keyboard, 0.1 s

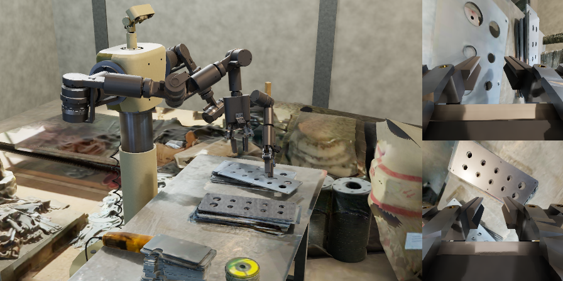R 109 646 1680, 8 99 -15, -97 5 -25, 31. L 248 826 1865, -4 71 -70, -33 -67 -66, 38. Camera 900, 0 34 94, 100 0 0

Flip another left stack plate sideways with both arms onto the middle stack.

R> z2 L> f1 z2
